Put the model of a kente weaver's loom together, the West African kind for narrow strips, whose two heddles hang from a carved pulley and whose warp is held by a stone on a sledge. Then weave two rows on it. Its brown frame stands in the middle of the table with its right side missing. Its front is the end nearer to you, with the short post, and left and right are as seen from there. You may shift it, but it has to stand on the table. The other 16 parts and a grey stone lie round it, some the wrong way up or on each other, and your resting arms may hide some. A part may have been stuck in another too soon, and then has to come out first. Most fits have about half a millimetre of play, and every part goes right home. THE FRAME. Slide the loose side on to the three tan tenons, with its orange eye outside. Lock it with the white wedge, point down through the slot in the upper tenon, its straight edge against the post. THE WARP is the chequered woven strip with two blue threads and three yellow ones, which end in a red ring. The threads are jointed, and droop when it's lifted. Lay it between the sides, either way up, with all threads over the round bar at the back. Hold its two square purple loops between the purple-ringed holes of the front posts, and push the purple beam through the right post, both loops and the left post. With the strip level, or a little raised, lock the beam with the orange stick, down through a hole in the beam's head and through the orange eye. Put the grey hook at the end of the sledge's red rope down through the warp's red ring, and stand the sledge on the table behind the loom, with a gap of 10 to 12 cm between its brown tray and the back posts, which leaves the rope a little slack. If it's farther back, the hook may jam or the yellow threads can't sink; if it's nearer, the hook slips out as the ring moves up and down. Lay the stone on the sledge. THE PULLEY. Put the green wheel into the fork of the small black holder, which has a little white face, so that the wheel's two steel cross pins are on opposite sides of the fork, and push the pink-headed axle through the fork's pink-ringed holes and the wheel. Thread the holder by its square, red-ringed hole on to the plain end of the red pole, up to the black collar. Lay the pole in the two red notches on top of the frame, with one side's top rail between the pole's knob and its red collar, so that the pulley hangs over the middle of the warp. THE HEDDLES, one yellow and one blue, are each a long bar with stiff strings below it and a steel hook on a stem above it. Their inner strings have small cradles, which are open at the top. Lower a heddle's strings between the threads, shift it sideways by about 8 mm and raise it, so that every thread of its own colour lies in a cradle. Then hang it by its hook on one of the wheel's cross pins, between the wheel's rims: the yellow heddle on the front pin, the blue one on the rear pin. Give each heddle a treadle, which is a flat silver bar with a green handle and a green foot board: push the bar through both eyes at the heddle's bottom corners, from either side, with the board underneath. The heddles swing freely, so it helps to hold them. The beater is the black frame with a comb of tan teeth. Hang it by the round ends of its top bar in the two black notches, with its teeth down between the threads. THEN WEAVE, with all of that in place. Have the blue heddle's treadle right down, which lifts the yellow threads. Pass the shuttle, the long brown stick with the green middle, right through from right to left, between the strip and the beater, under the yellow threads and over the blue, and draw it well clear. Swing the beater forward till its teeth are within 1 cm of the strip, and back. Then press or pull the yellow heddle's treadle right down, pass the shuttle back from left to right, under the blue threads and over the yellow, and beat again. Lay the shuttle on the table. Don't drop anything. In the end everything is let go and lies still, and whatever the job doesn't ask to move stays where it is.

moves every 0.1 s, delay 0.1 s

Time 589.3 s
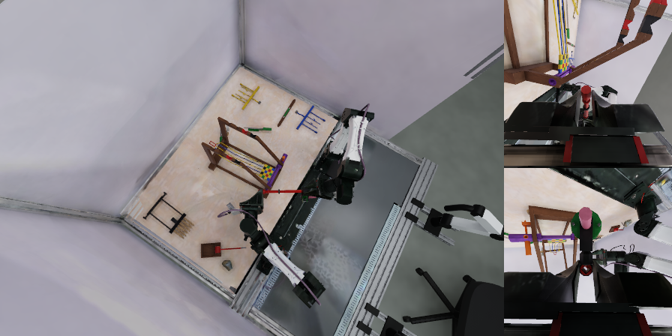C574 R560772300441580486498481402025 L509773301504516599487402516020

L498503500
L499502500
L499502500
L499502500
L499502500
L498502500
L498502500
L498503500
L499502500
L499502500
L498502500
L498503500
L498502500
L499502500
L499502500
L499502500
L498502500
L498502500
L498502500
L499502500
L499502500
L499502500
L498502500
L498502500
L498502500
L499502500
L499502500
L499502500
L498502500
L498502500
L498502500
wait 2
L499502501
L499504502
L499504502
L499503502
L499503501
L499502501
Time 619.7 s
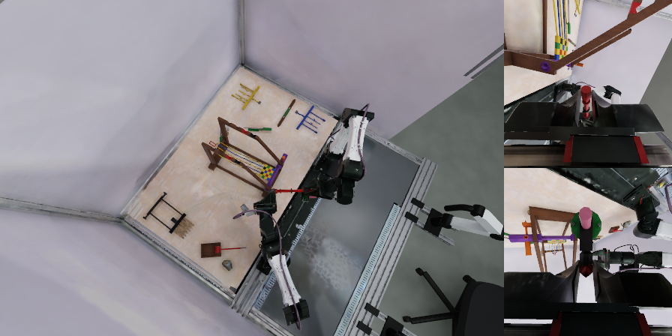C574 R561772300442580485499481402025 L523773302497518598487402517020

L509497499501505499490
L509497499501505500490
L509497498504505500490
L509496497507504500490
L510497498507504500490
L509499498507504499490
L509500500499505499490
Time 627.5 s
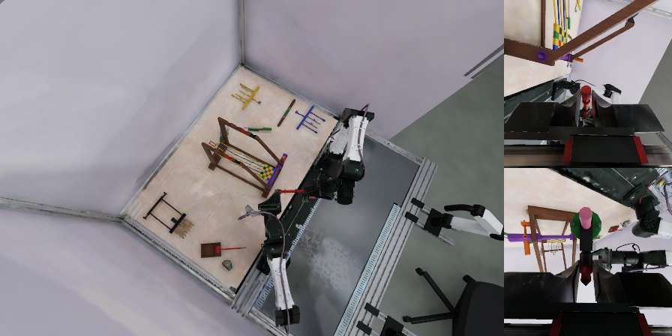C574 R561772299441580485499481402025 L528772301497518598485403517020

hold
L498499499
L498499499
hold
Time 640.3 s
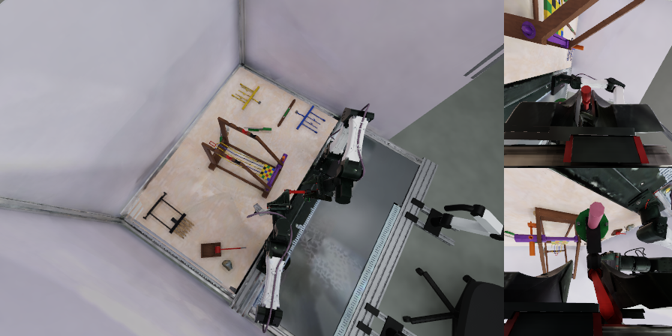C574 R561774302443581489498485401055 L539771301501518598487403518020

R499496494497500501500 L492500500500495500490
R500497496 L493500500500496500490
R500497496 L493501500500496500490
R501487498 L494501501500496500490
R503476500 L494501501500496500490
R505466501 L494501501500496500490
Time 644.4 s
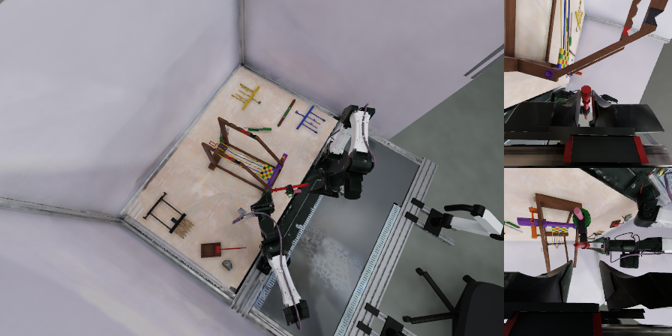C574 R563758303442580487497482402055 L517774302484520597481403517020

L479475509503492506490
L475468510504488507490
L472464511505486508490
R497501503495506499500 L471463511505484508490
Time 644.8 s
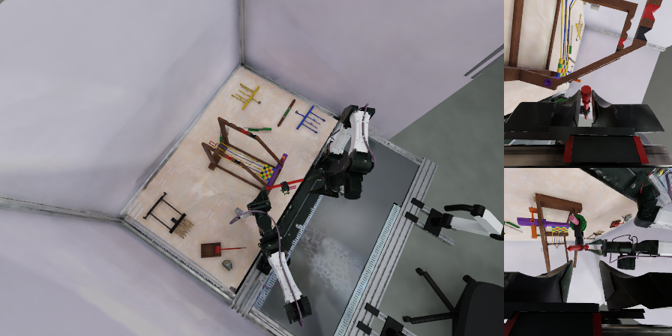C574 R563758303442580487497482402055 L511772304476521595481403516020

R493501505490512498500 L471462511504484507490
R490502508486518497500 L472461511503484507490
R487502509482521496500 L472460511504484507490
R486502510480523496500 L473460510504483507490
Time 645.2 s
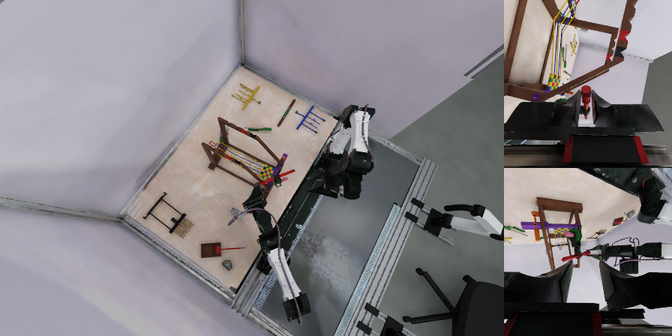C574 R562758304442580487489477403055 L503765307461519590483402513020

R487503509479524496500 L472462510503483507490
R489504508478523495500 L473461509503483506490
R490505508478523495500 L472459509504483506490
R490506508478523495500 L472459508504483506490
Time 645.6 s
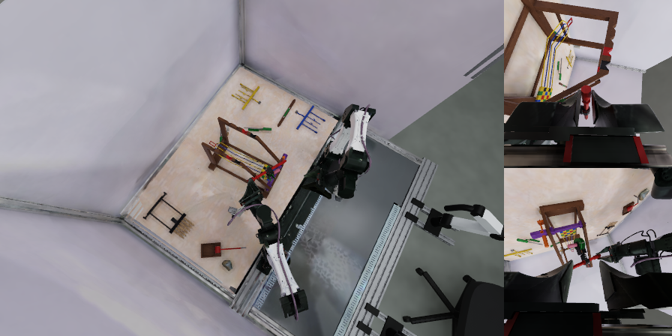C574 R558758307440579488468462413055 L496759310447518583484402511020

R491506508478524495500 L473461508504483506490
R491507508478523495500 L473459508504483506490
R491508508477523495500 L473458508504483506490
R491508507477523495500 L473459508504483506490
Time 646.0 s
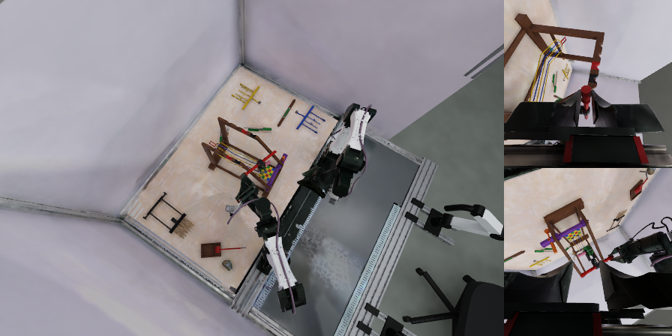C574 R554758310440579488449450430055 L488753313434516574486401509020

R491508507477523495500 L474459507504482506490
R492508506477523496500 L475461507503483506490
R492508505477523496500 L476462507503483506490
R492507505476523496500 L476464507502484505490
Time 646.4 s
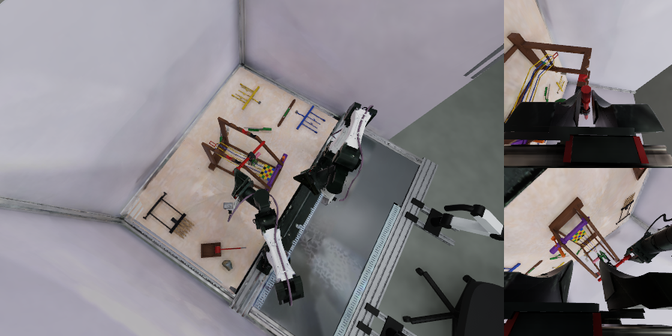C574 R551759313439578487434441452055 L480745317423512562489401505020

R492507505477522496500 L478467506502485505490
R494506503481517497500 L485473503501489504490
R495506502481516498500 L488478503501490504490
R494507501481517498500 L489482504501491504490
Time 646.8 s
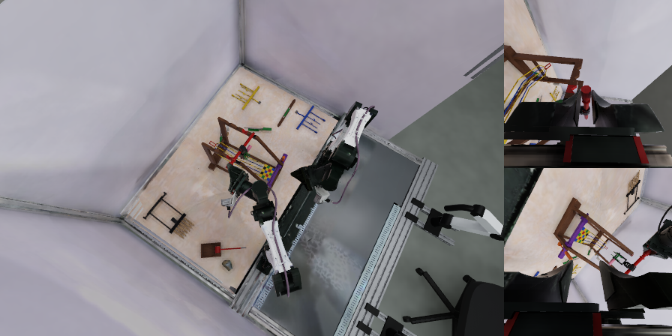C574 R549759315438577487426437476055 L474739319415509552491400502020

R494506501483514498500 L492484504500493504490
R493505501482515498500 L493486506500494504490
R494505501482515498500 L495486505501495504490
R494505501483514498500 L496485505501496503490
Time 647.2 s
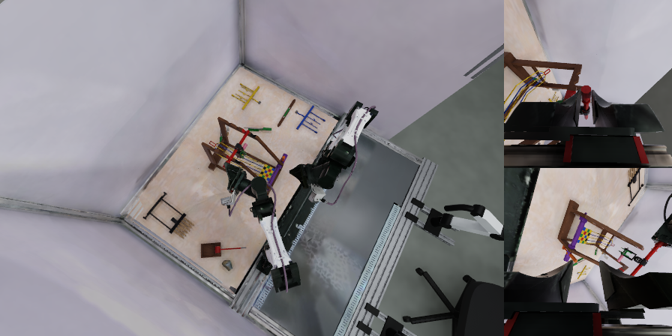C574 R547760316437577487423436494055 L471740320412509546492400503020

R494505501484513499500 L498487506501497503490
R494505500484513499500 L499489506501498503490
R494504500483513499500 L500491506501498503490
R495503499485511499500 L500492506501499503490
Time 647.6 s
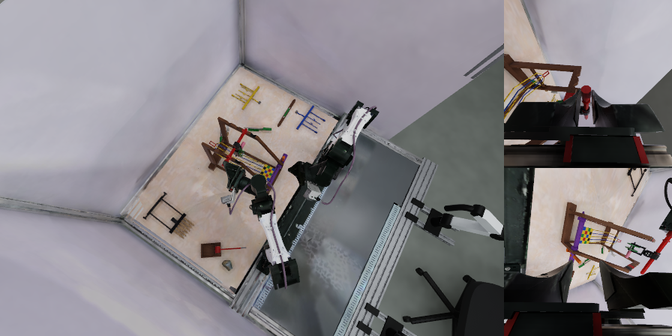C574 R546760318436576487423437511055 L470740322410507544492400502020

R496503498488508500500 L501492504
R498503497491504500500 L501492503
R498503497493502500500 L501493502
R498503498494501500500 L501494502
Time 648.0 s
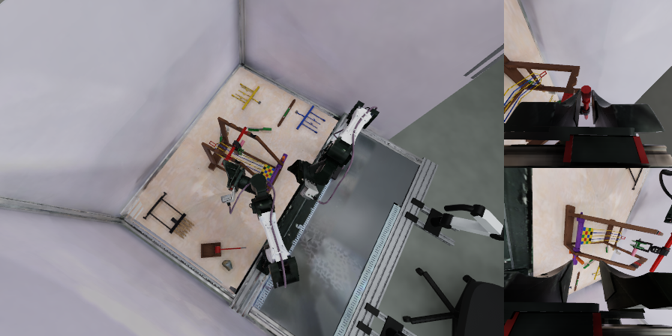C574 R545760318436575487424438521055 L470739322410506543493400499020

R498503498494501500500 L502495502
R498503498494501500500 L502495502
R498503498495501500500 L501495502
R498503498495501500500 L502495502
R497503498495501500500 L502495502
R497503498495501500500 L502496502
R497503498495501500500 L502496502
R498503497495501500500 L502496502
R498503497495501500500 L502496502
R498502498495501500500 L502496502
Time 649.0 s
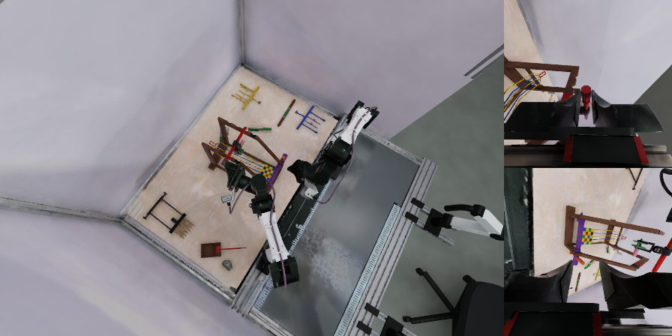C574 R545761318436575486424439522055 L470739322410505543494400499020

R498501498496501500500 L501496502
R498501498496500500500 L500495502
R499501498497500500500 L500495501
R499501498497500500500 L500493500
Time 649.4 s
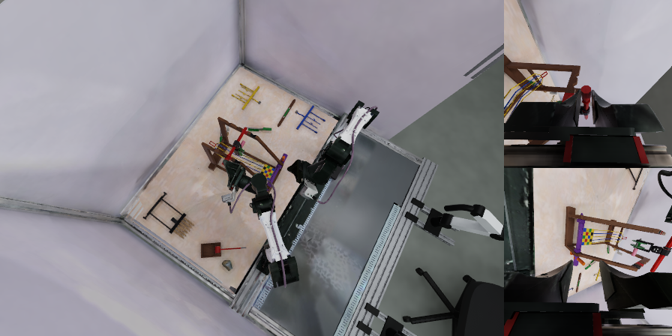C574 R545761318436575486424439523055 L470740323410506543495400502020

R499501499497500501500 L500493500
R499501499497500501500 L500493500
R499501499497500501500 L500493500
R499501498497500500500 L500493500
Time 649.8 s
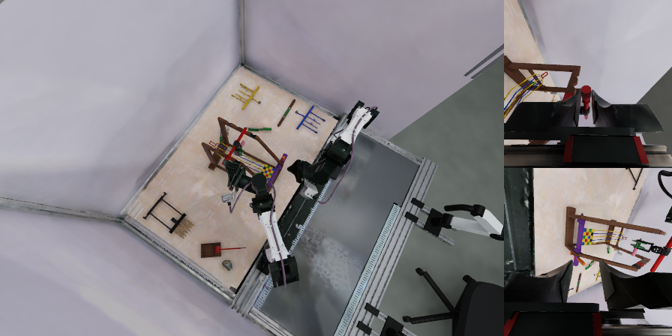C574 R545761318436575485424439523055 L470740323410506543495400502020

R498501498 L500493500
R498501498 L500494500
R499501499 L500496500
hold
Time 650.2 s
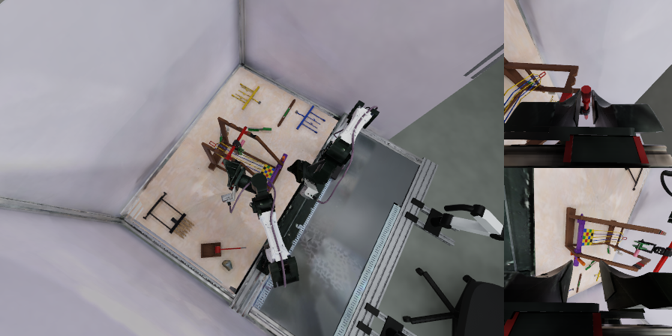C574 R545761318436575485424440523055 L470738323410505543495400501020

R496501501493506500500 L500505503
R493501502487512500500 L500510506
R491501504483518499500 L500516509
R490501504480520499500 L501520510
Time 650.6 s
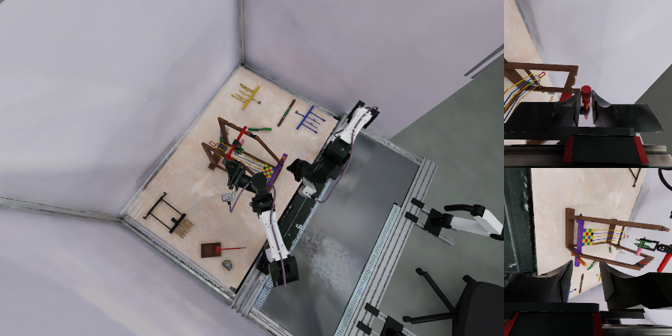C574 R544761319435575485425441531055 L470738324410505543495400500020

R491500502478521499500 L501517506
R490500501477521500500 L501515502
R490499501477521500500 L500513499
R490499501477521500500 L500513499
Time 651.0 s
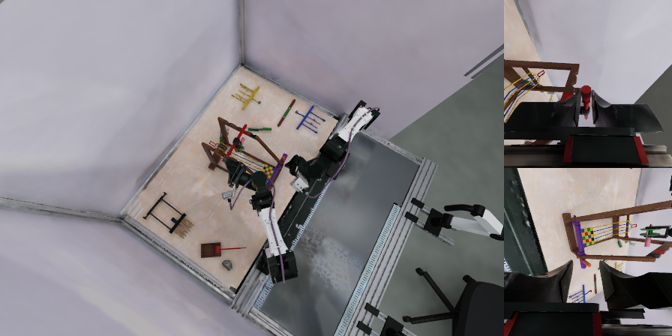C574 R541761321433573486433448552055 L470740326410504543495400499020

R489498501477520500500 L500514499
R489498500477520501500 L500515499497500499490
R488497500477520501500 L500515499497500499490
R488497500476520501500 L500515499497500499490
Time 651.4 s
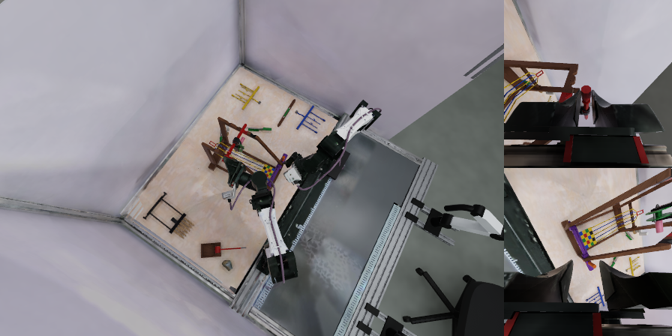C574 R538761323430570487448462576055 L470739326410503543496400498020

R487496501476520501500 L500515499497500499490
R487495501476520502500 L500515499497500499490
R487494501476520502500 L500515499497500499490
R487494501476520502500 L500514499497500499490
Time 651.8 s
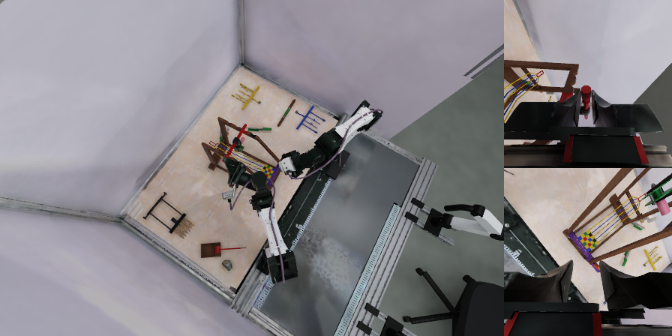C574 R534760325427568489465478591055 L470740326410503543496400499020

R486493501476519503500 L500509499
R486493502476519503500 L500504500
R485491502476519503500
R485490503476519504500
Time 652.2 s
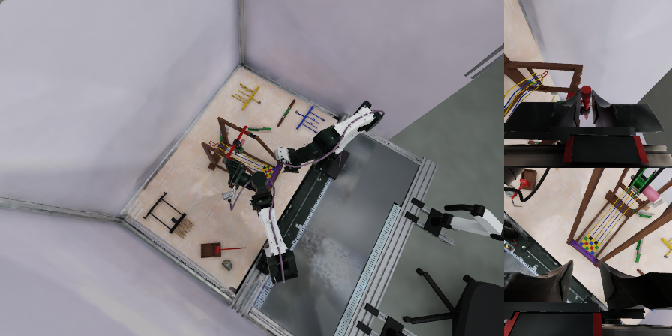C574 R531759327425565491485496599055 L470743326410505543495400501020

R484489503475519504500
R484489503475518505500
R484488504475518505500
R484487505475518505500
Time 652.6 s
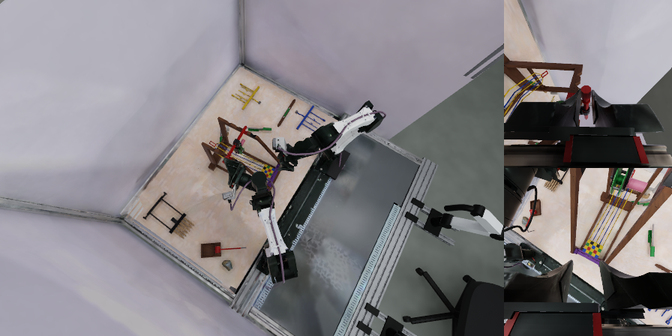C574 R527757330422562493504517598055 L470743326410505543495400501020

R484486505475518505500
R483486506475518506500
R484485507476517506500
R484484508476517506500
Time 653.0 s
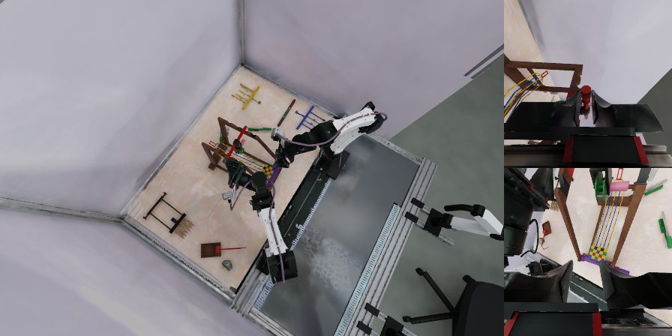C574 R523755333419558496522537590055 L470743326410505543495400501020

R484483509475517507500
R484482510475517507500
R484481511475517508500
R484481511475516508500
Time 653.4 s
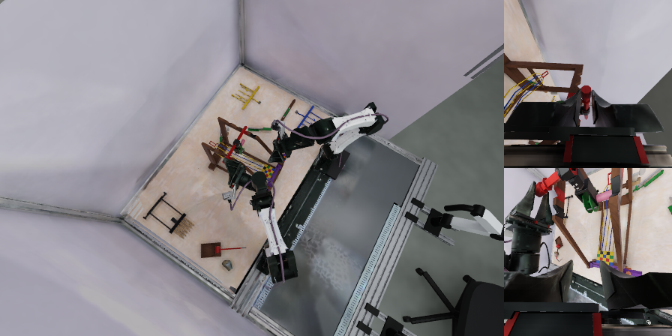C574 R519751337416555499536556575055 L470743326410505543495400501020

R484481512475516509500
R485480513475516509500
R486480513477515509500
R488481512479513509500
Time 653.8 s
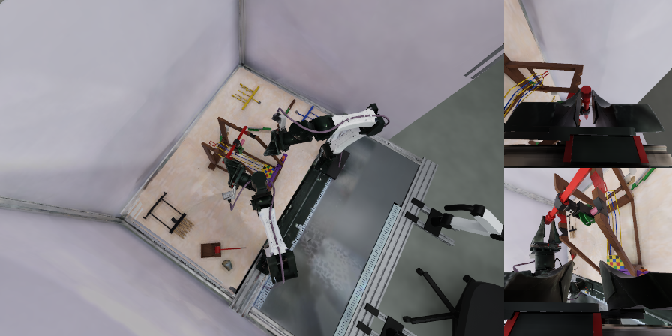C574 R515748342414551503544572554055 L470743326410505543495400501020

R489483510482510508500
R493487506487506506500
R494488504489505506500
R494489504491504506500
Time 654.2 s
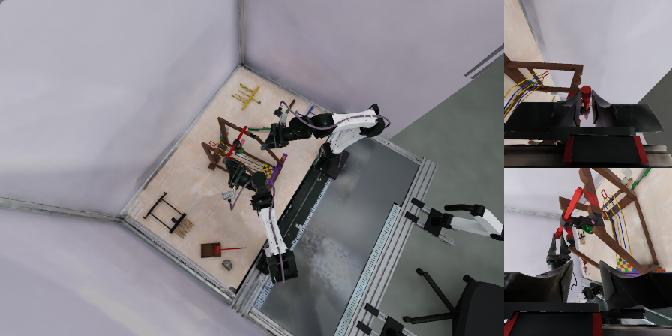C574 R513745346412547506546580538055 L470743326410505543495400501020

R494488505491505506500
R494488507491505506500
R494488507491505506500
R495489506492504505500
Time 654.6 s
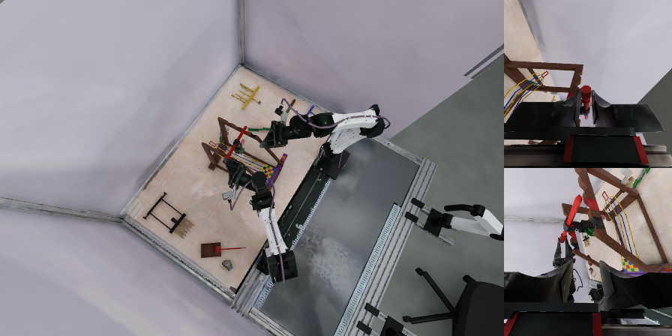C574 R512743347411546507546584529055 L470743326410505543495400501020

R496491504494502505500
R498492501496500504500
R498493500498500504500
R499494499499499503500
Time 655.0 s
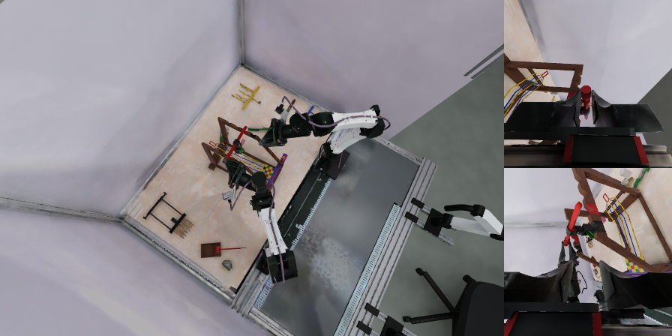C574 R511742349411545508545587522055 L470743326410505543495400501020

R498495500499499503500
R498495500499499503500
R498495500499499503500
R498495500499499503500
R499495500499499503500
R498495500500499503500
R498495500
R498495500500500503500
R498495500500500503500
R498495500500500503500
R498495501
R498495501
R499496501
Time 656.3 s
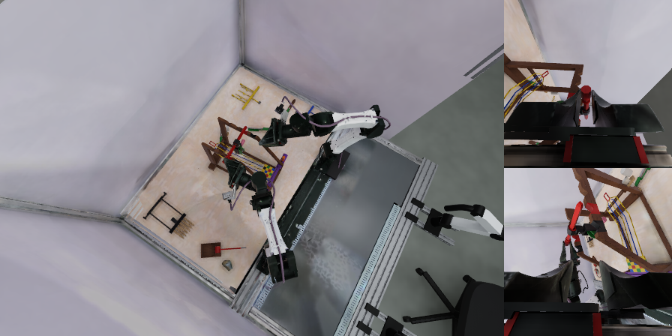C574 R510742349411544508545587521055 L470743326410505543495400501020

R499497500
R499497500
R499497500
R499497501
R499497501
R499497501
R499497501
R499497501
R500497501
R500498500
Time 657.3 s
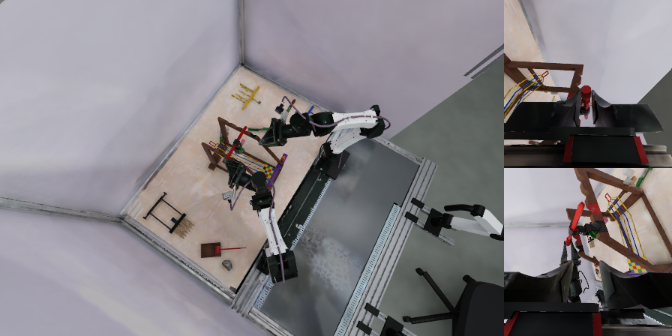C574 R510741349410543508544587521055 L470743326410505543495400501020

hold
hold
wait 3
L501502500
L501504501501500501490
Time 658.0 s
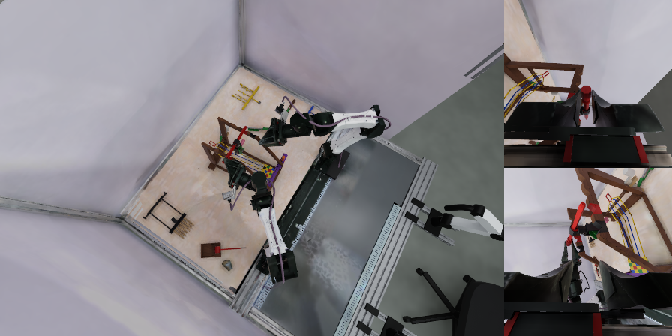C574 R510741349410543508543588521055 L470743326410505543495400501020

L501506501
L501504502502500502490
L502501502503500503490
L502498502504500504490
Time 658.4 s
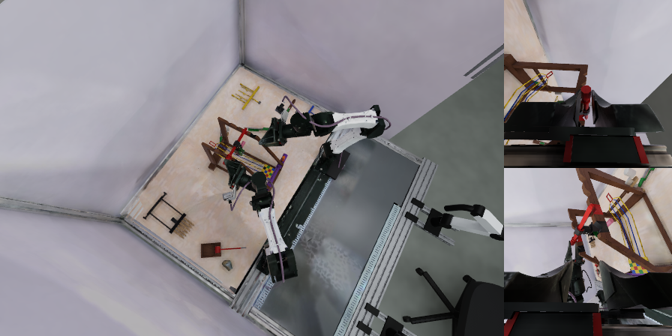C574 R510741349410542508543588520055 L471747326410506543495400503020

L502495502503500504490
L501494501502500503490
L501493501
L501493500
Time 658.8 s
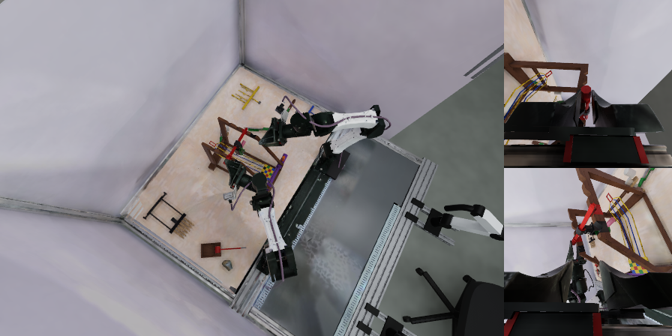C574 R510741349410542508543588520055 L471748326410504543496400501020

L501493500
L501493500
L501494500
L500494500
L500494500
L500495500
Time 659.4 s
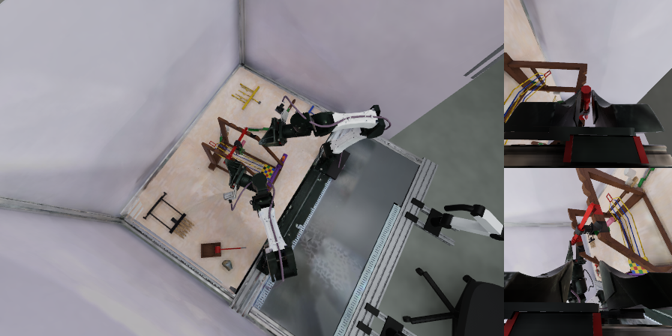C574 R510741349410542508543588521055 L471747326410503544496400500020

L500496500
L500496500
L500496500
L500496500
L500496500
L500497500
L500498500
hold
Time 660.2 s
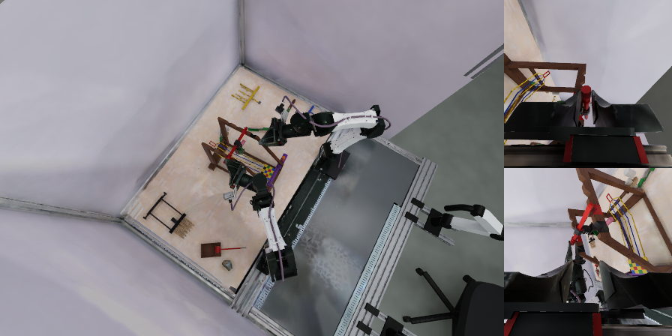C574 R510741349410542508543588521055 L471746326410502543497400500020

hold
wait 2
L500503500
L500506500
L500506500
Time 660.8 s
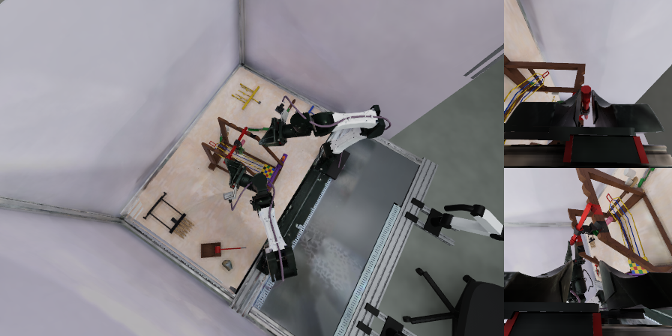C574 R510741349410542508543588521055 L471746326410502543498400499020

L500505500
hold
hold
hold
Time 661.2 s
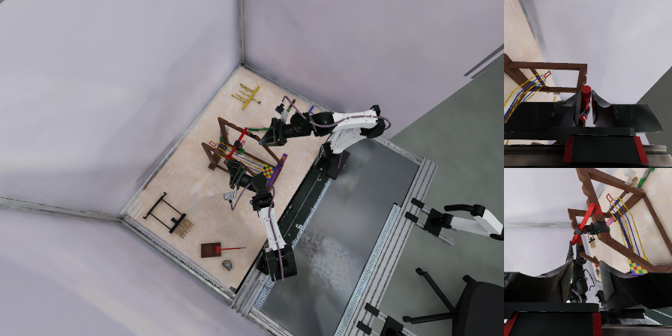C574 R510741349410542508543588521055 L471747326410502543498400500020

hold
L500503500
L500506500
L500506500
L500504500
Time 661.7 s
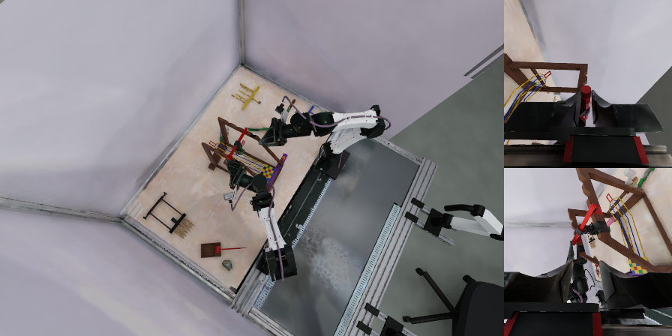C574 R510741349410542508543588521055 L471748326410502543498400499020

L500503500
L500503500
L500503500
L500503500
L500503500
L500503500
L500503500
L500503500
L500503500
L500503500
L500503500
L500503500
L500503500
L500503500
L500503500
L500503500
L500502500
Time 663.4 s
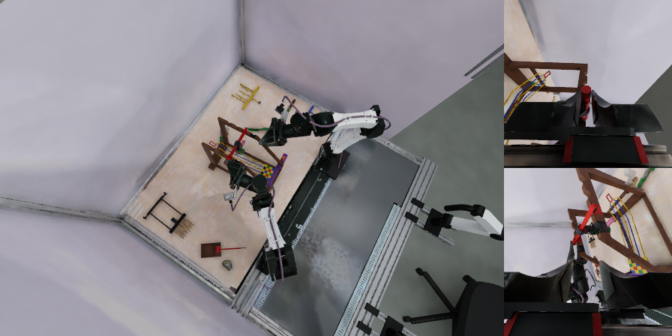C574 R510741349410542508543588521055 L471748326410501543498400499020

hold
hold
L499500500500499500527
L498500501500499500527
L499500501500499500525
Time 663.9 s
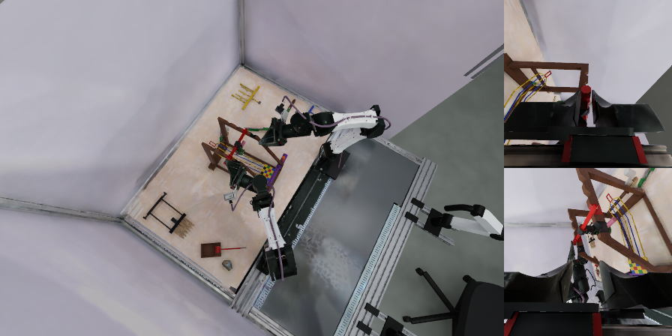C574 R510741349410542508543588521055 L471749326410501543498400499032

hold
hold
hold
hold
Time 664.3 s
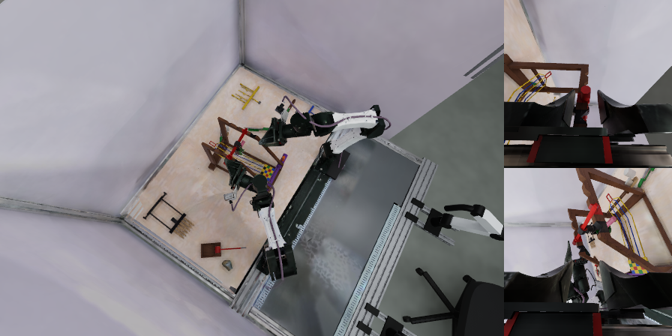C574 R510741349410542508543588521055 L471749326410501543498400499046

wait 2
L500498501
L499498500
L499498500
R510489503503494501524 L502498489499501500500
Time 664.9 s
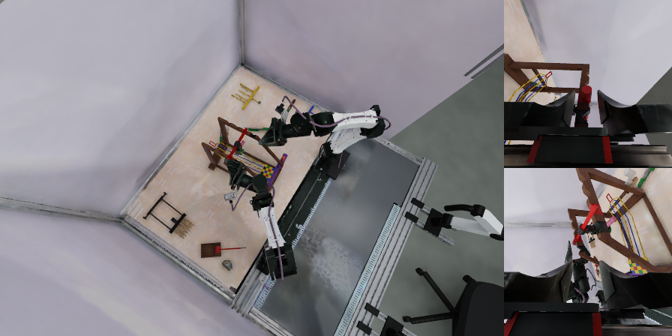C574 R510741349410542508543588521055 L471749326410502543498400499046

R520479506506488502524 L505498478
R525473506507486503517 L506499473
R527468507509481504500 L511502469493502501500
R526469505510477504500 L514507471488503502500
